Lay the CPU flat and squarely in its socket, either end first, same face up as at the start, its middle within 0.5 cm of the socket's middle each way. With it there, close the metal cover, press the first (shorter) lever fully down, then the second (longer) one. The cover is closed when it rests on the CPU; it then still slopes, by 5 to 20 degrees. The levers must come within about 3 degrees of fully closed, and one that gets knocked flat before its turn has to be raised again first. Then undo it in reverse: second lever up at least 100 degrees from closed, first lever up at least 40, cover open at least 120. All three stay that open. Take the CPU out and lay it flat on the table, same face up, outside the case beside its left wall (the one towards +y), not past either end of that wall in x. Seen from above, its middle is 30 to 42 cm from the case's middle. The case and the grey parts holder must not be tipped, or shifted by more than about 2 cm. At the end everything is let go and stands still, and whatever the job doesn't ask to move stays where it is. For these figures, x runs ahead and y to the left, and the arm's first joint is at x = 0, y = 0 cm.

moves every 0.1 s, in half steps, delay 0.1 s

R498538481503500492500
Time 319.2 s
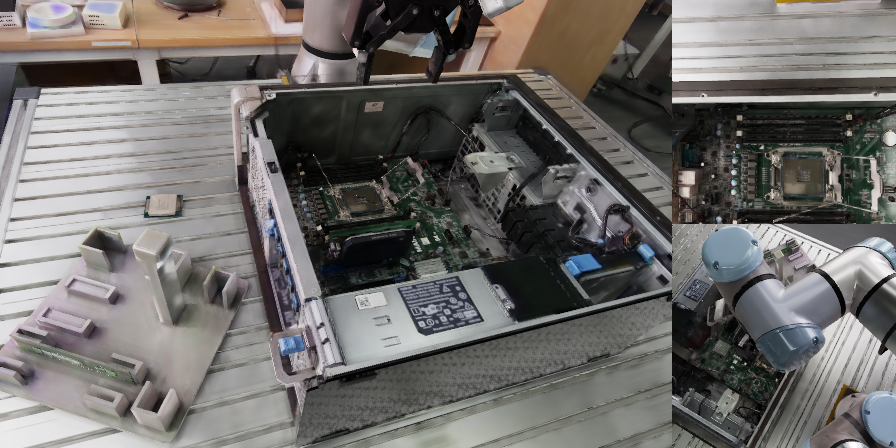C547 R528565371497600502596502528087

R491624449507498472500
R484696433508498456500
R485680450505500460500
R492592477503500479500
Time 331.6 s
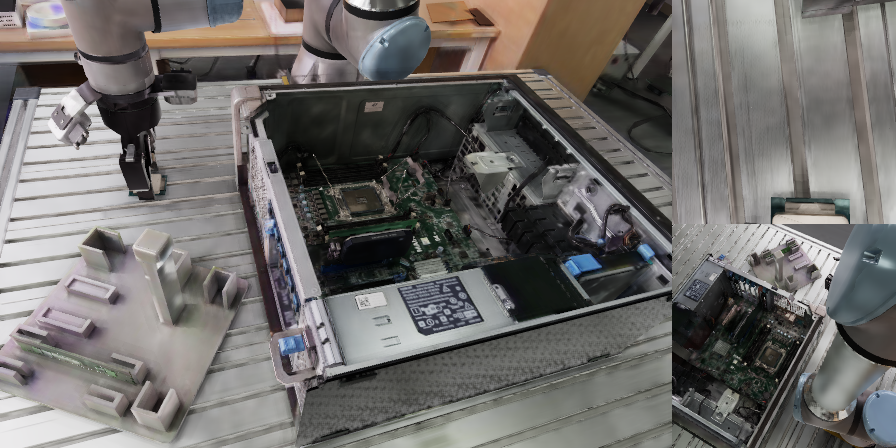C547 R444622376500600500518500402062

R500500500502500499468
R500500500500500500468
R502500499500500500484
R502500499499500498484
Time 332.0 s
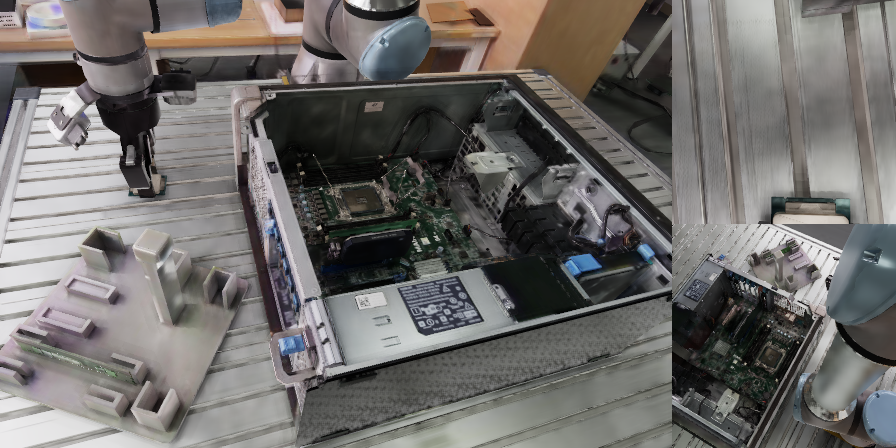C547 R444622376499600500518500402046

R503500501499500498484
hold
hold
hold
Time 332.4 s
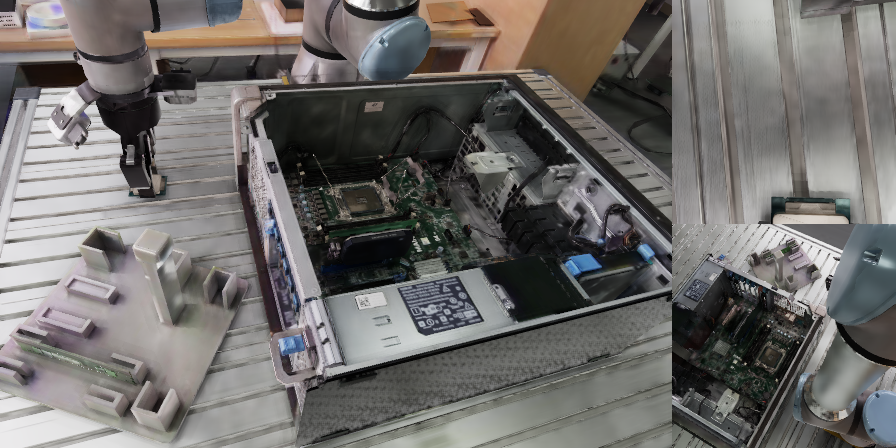C547 R444622376500600499518499402046

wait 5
R502492499
R504470494
R509436487
R517402479501498502490
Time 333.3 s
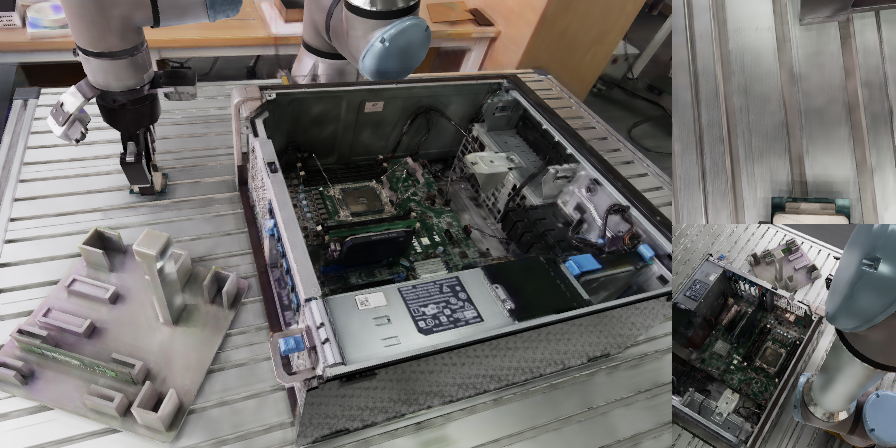C547 R445619376501600500518500402046

R528376480
R541358483500496500490
R554350492
R565350498500496500490
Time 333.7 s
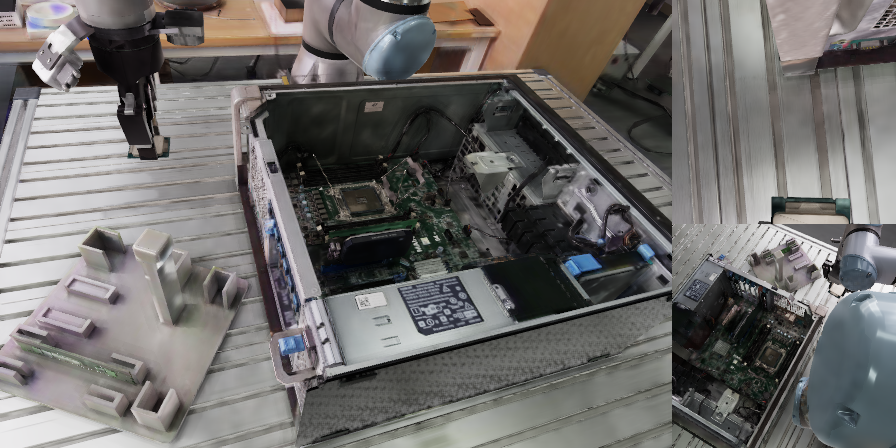C547 R451596373501600500520500402046

R570360509
R569378514501496502490
R557406517
R539440513
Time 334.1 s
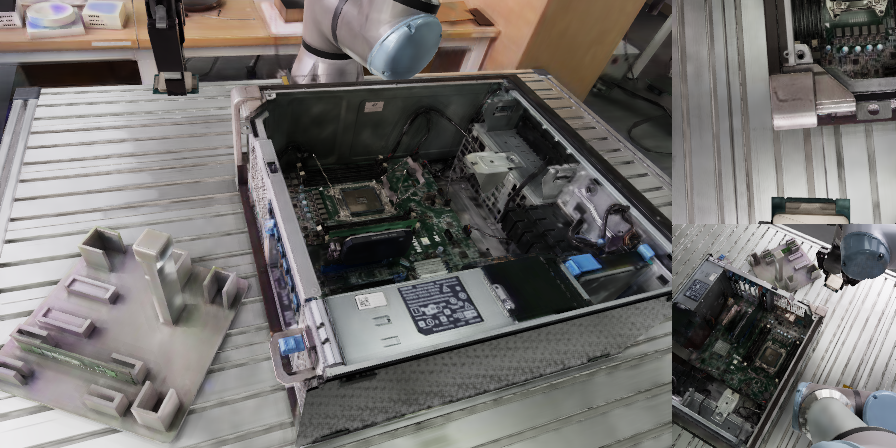C547 R464570374500600500522500402046

R517472508
R505492502
hold
hold
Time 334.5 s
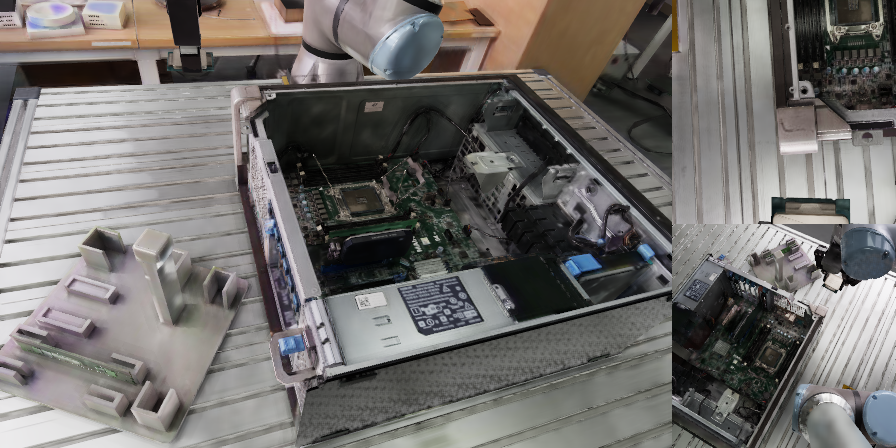C547 R466567375500600500522500402046

hold
R513498494
R546498481
R594498465500496500490
R640498459
R672500466500494500490
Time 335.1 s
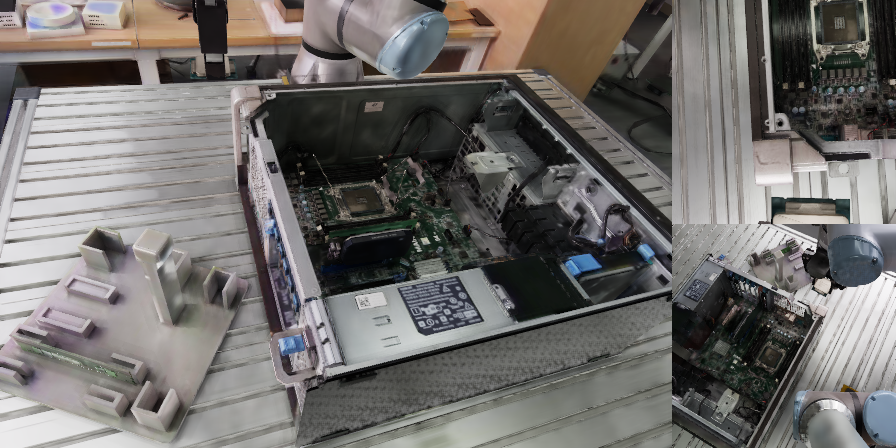C547 R477567371500600500523500403046

R685500479
R684502496500494500490
R664502511
R631502520500496500490
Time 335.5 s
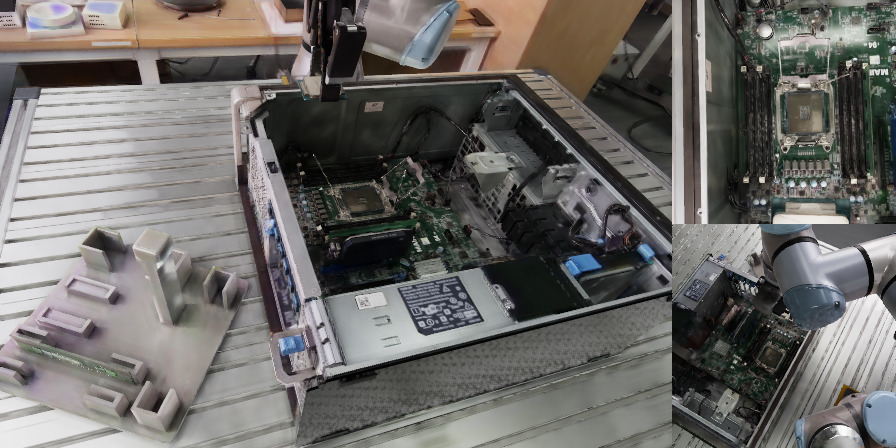C547 R510567367500600500526500403046

R584500518
R537500509
R508500503
R501502502
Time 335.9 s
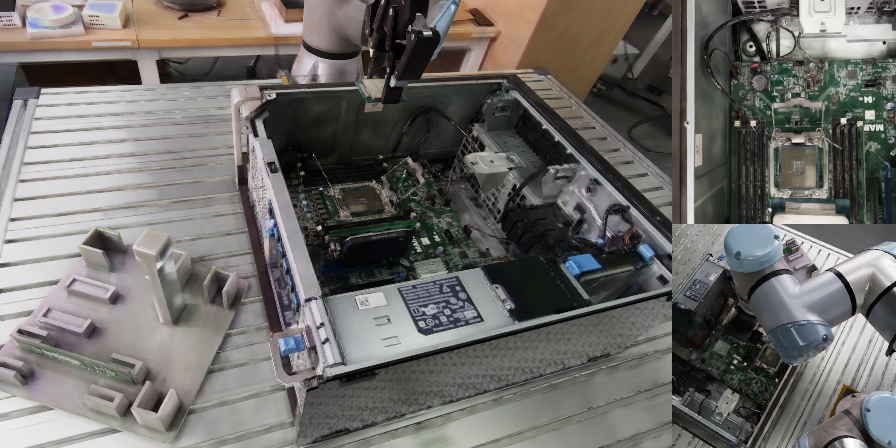C547 R524567370499600500527500404046

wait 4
R499512498
R498544492
R500586487500498500490
R503624488
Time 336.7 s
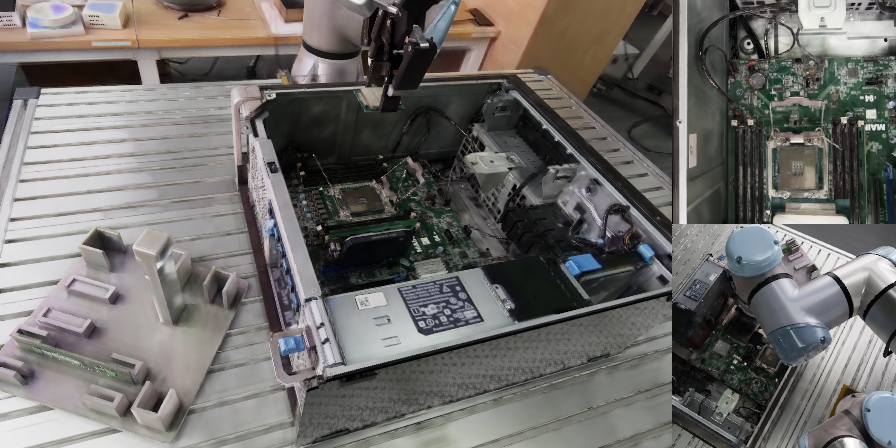C547 R524572369499600500527500404046

R508642498
R511642510502498499490
R515626522
R514600524
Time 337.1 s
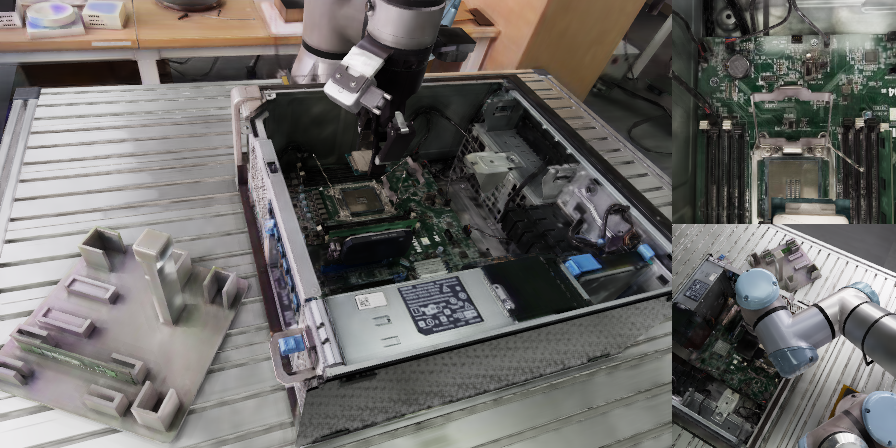C547 R526599370500600500529500404046

R509564520
R504528509
R501506502
hold
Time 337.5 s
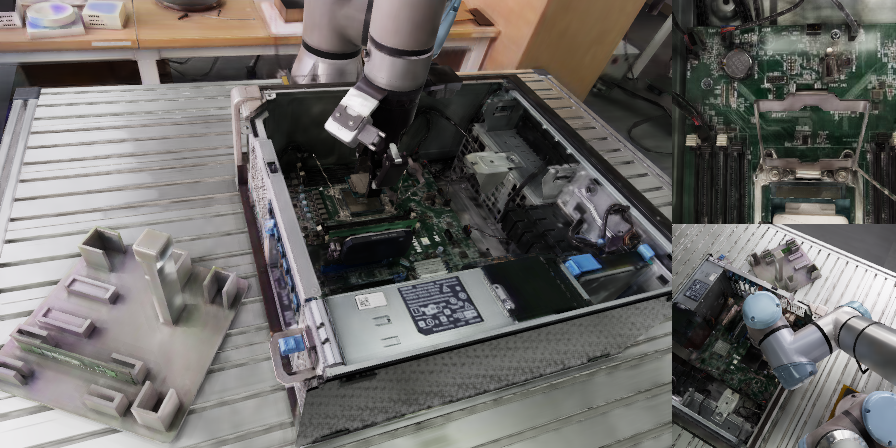C547 R527607372500600500529500404046

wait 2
R500506500
R500512500
R500514500
R500514500
R500512500
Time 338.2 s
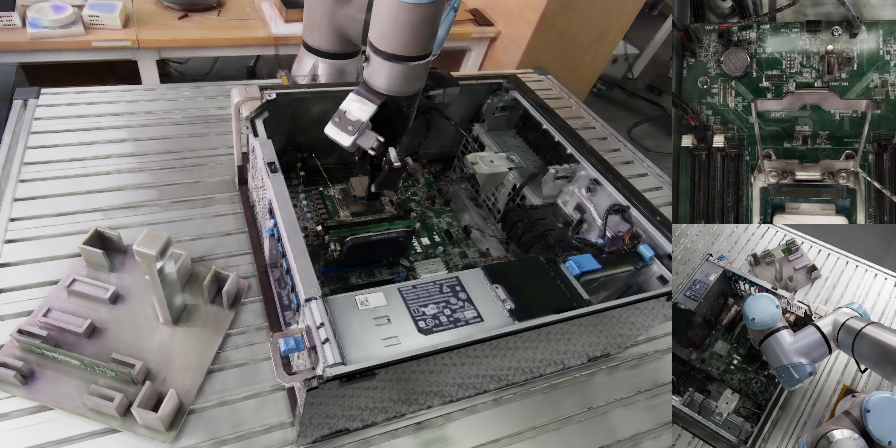C547 R527609372500600500529500404046

R501510502
R501508502
R500508500
R500506500
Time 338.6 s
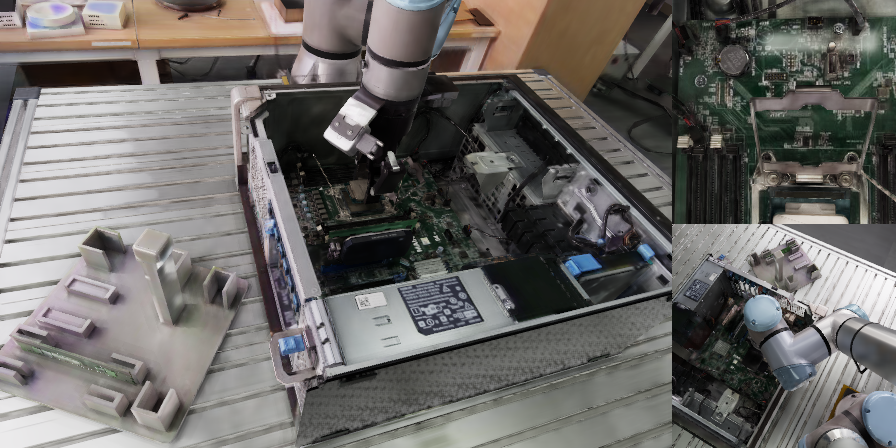C547 R527611372500600500529500404046

R500506500
R500506500
R500506500
R500506500
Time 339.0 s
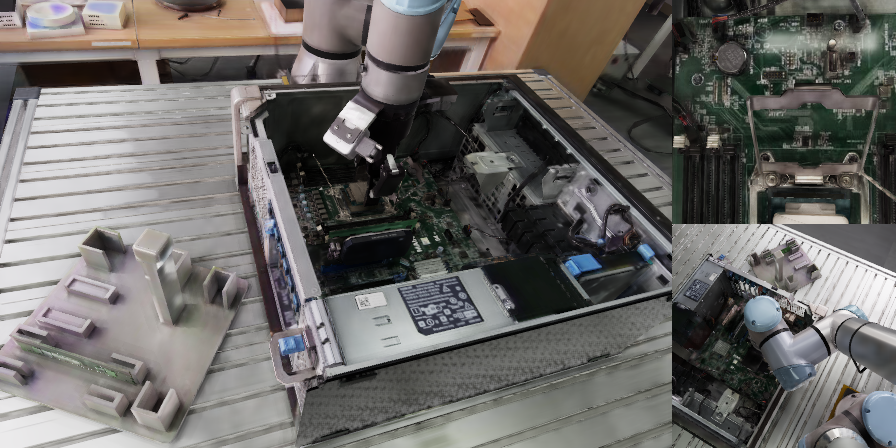C547 R527612372500600500529500404046

R500506500
R500508500
R501506502
R501506502
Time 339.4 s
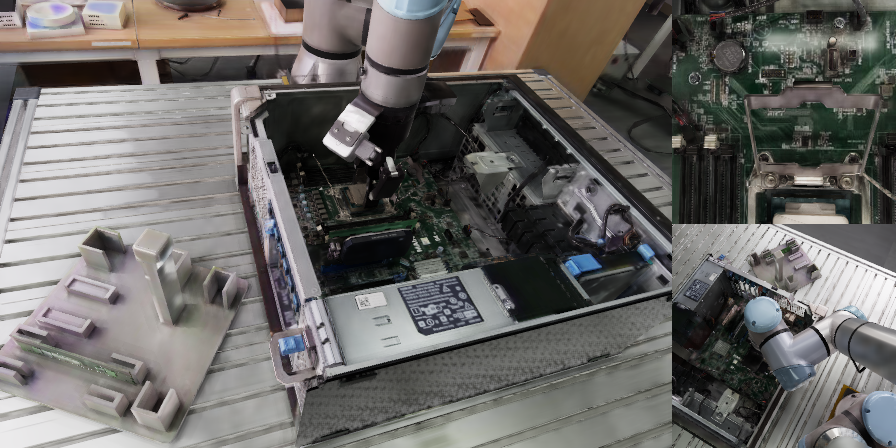C547 R527613372500600500529500404046

R500506500
R500506500
R500506500
R500506500
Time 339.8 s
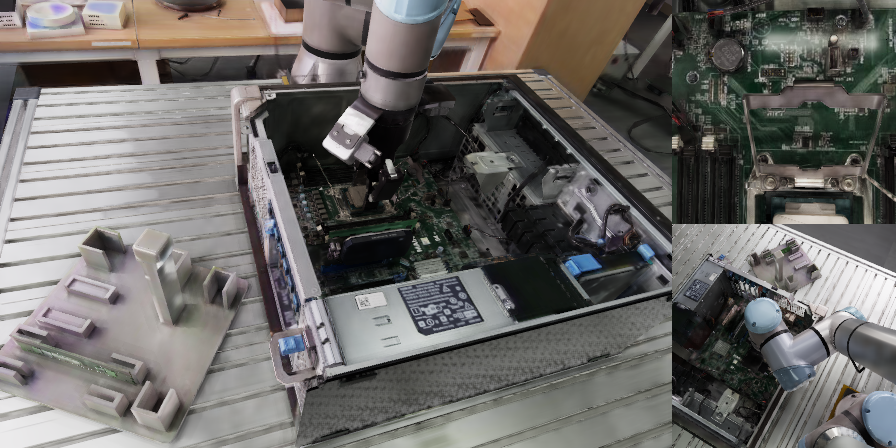C547 R527614372500600500529500404046

R500504500
hold
hold
hold
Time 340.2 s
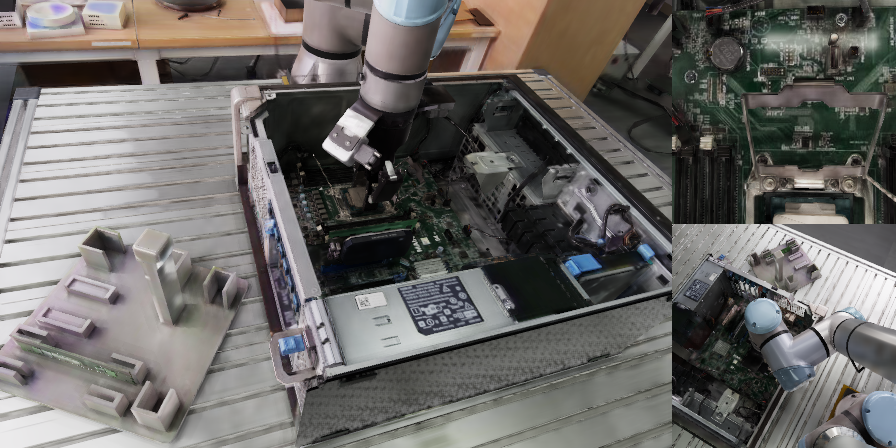C547 R527614372500600500529500404046

R500500500500498500514
R500500500500498500509
R500500500500498500509
hold
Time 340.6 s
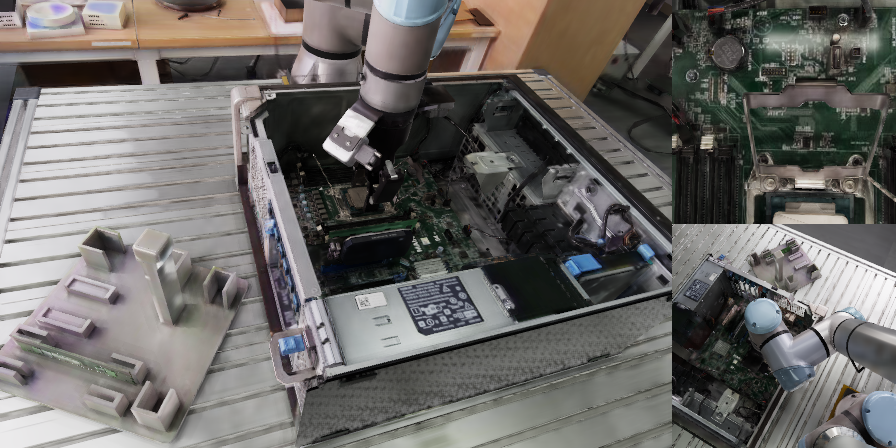C547 R527614372500600500529500404054

hold
hold
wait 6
R500488500
R500476500
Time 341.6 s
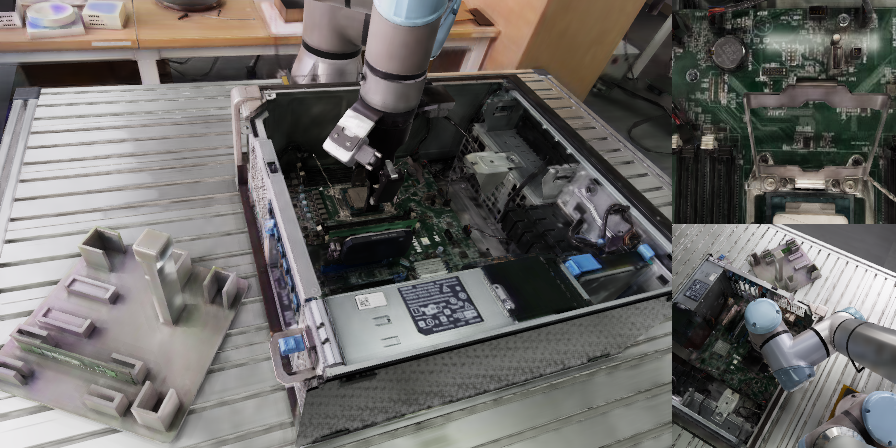C547 R527614372500600501530501405054

R499474498
R499474498498500501463
R499472498498500501463
R499466498498502501464
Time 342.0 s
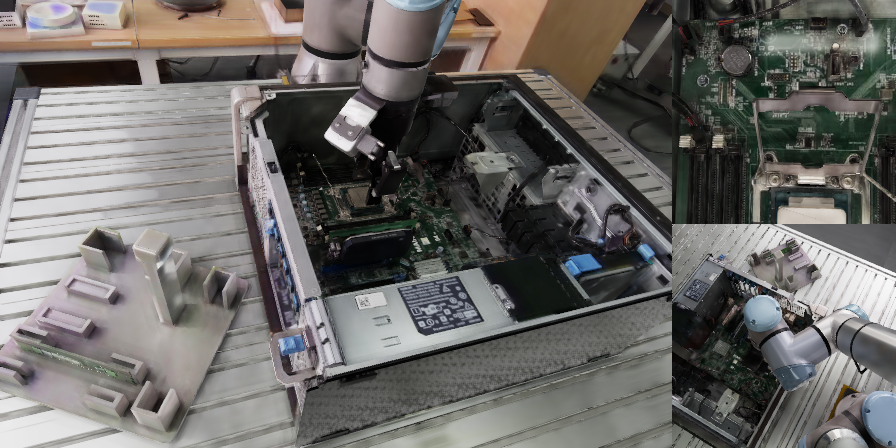C547 R527610373500600500530500405046

R499466498500502500479
R499466498
R499476498
R499488498
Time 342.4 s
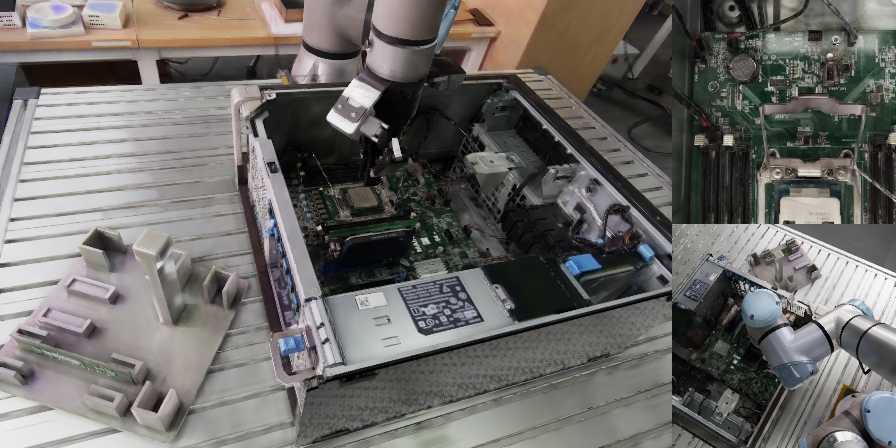C547 R527604373500600500529501404018

hold
hold
hold
R504496500499484498500
R510494502500466500500
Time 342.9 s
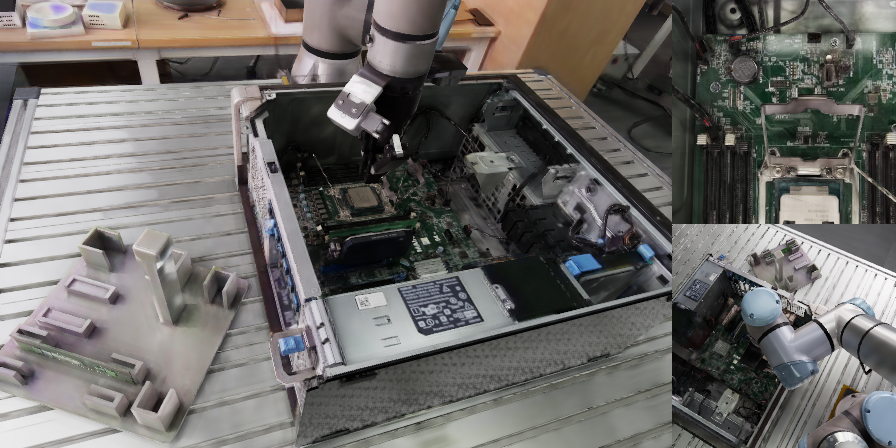C547 R527603372500600500530500405018

R514494502500454500500
R512494503500456500500
R512494503500456500500
R512492503500456500500
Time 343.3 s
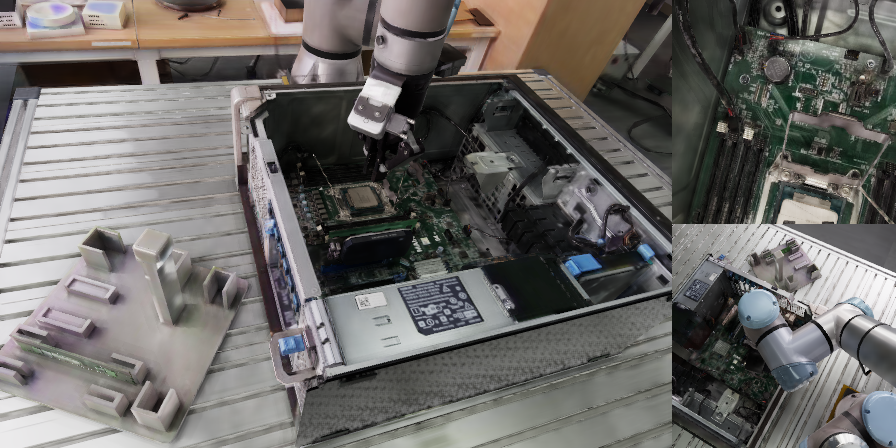C547 R530602373500600500557500418018

R514492502500456500500
R512492503500456500500
R515494504500456500500
R518496505500456500500
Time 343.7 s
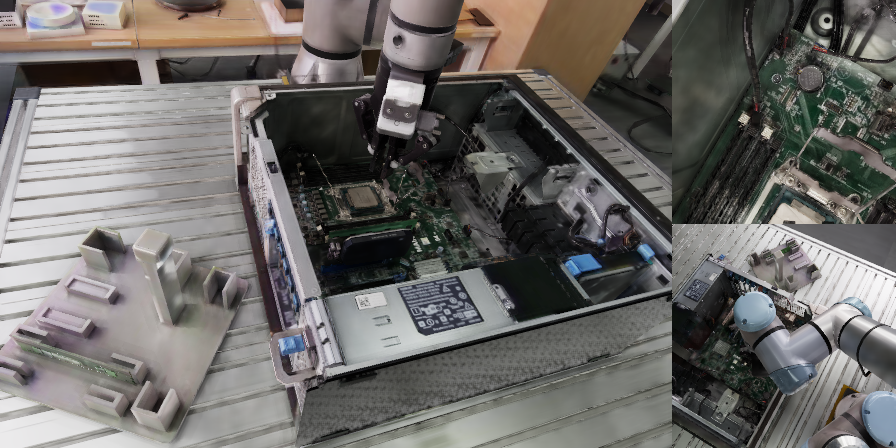C547 R532601374500600500575500434018

R520496506500456500500
R520496506500456500500
R520494506500456500500
R520494506500456500500
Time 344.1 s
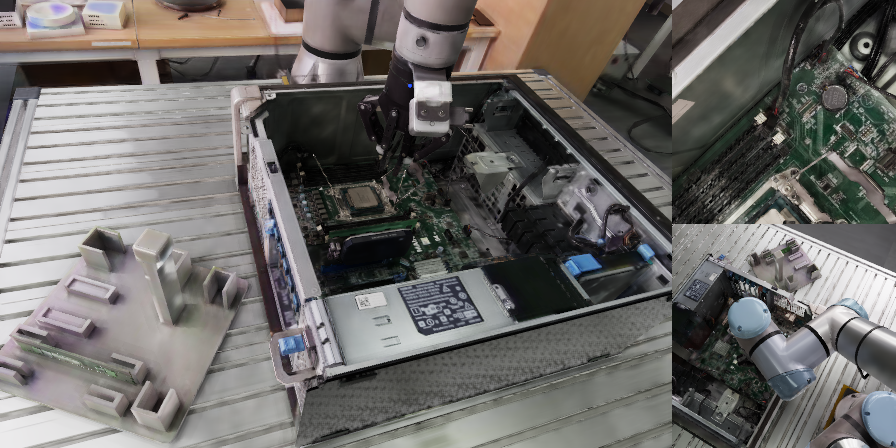C547 R536600375500600501592500461018

R520494506500456500500
R519496507500456500500
R518496505500456500500
R518496505500456500500
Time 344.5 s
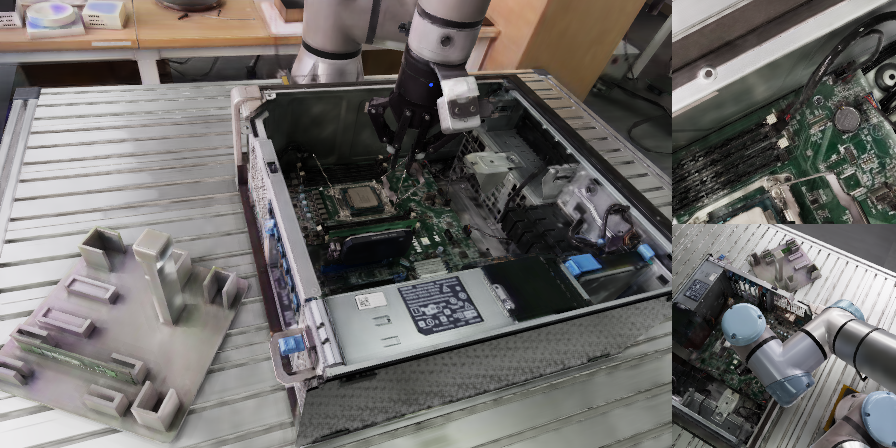C547 R539599376500600501599500486018

R512496503500472500500
R512498503500474500500
R512498503500472500500
R512498503500470500500
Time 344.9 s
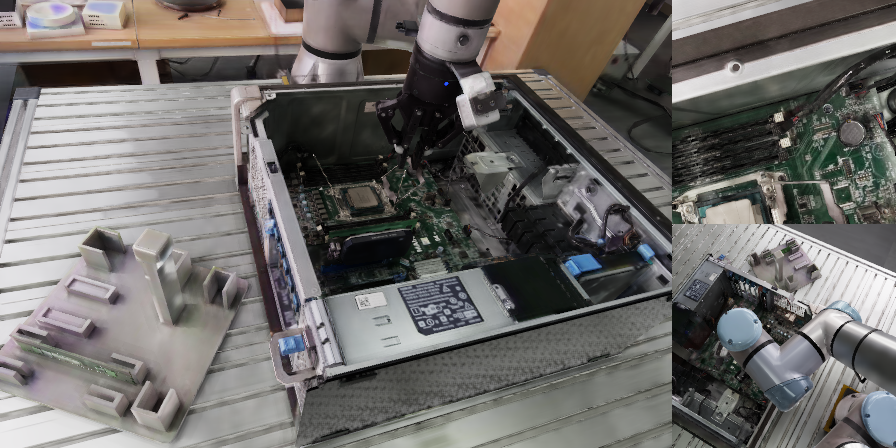C547 R542599377500600501600500506018

R511500504500478500500
R511502504500482500500
R512504503500482500500
R511506504500484500500
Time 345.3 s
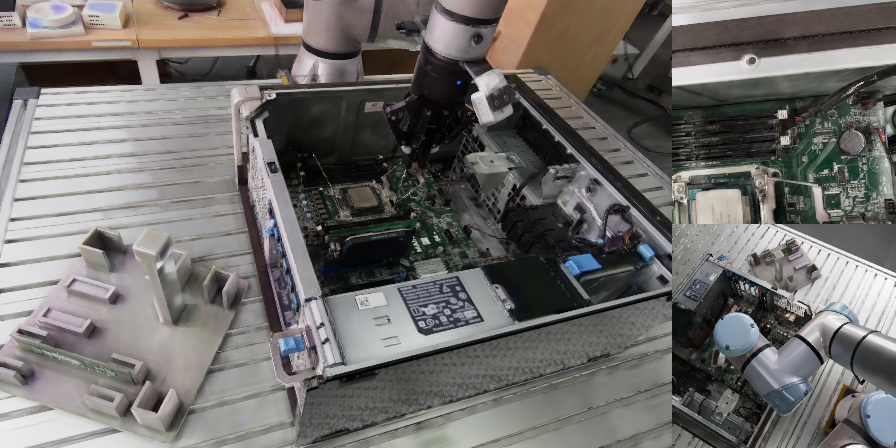C547 R544598377500600500598500521018

R511506504500486500500
R506504504500490500500
R503506501
R500508500
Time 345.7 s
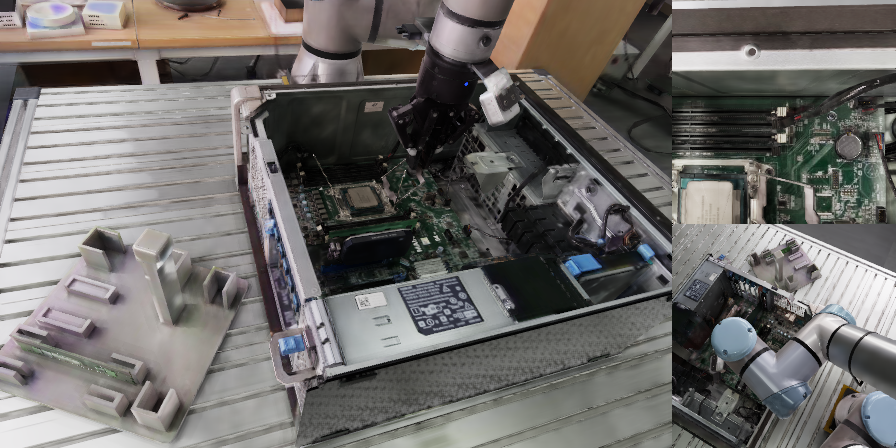C547 R545599378500600500596500529018

R500510500
R501508502
R501508502
R501508502
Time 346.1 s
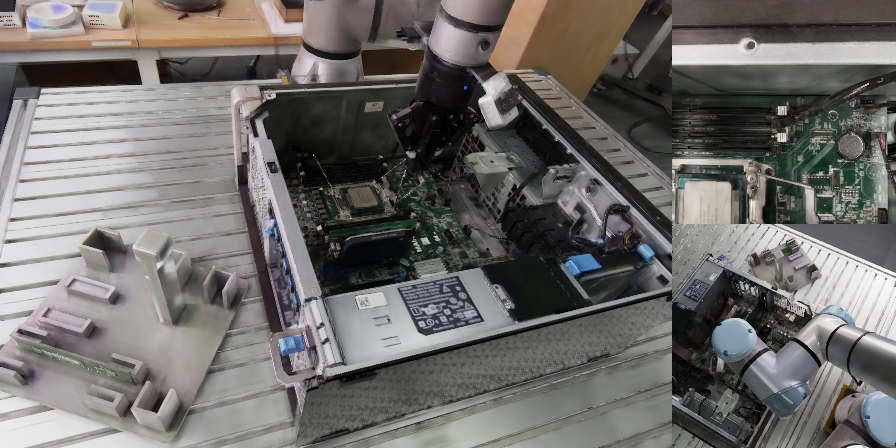C547 R546600378500600500596500529018

R498508501
R499506503
R498506501
R500508500
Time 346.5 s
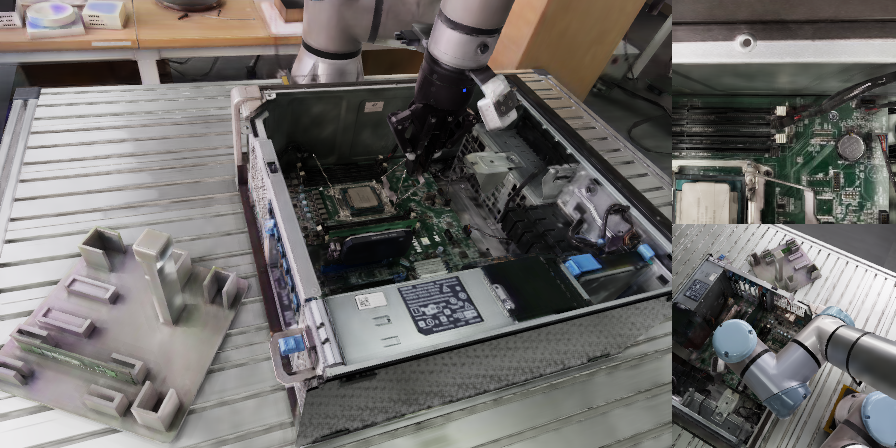C547 R546601378500600500596500529018

R500508500
R500508500
R499508503
R499508503
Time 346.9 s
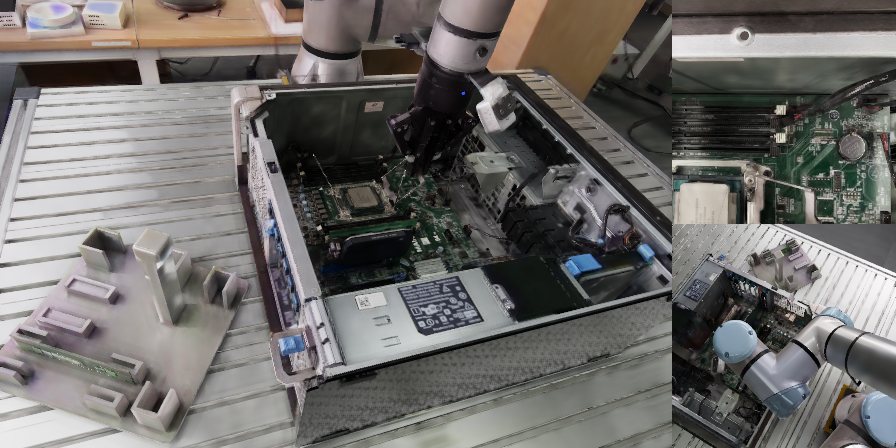C547 R546602378500600500596500529018

R499504503
hold
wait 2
R489496496
R479492492
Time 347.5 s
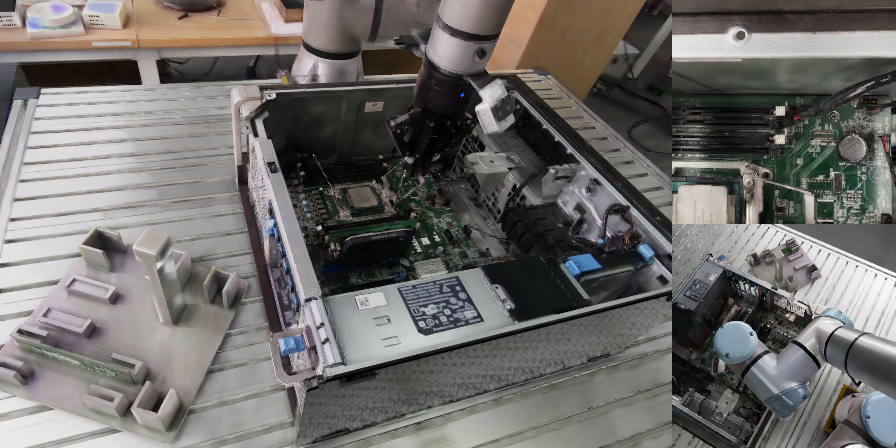C547 R545603378500600500596500529018

R481492493
R484490494
R481486493
R476484491
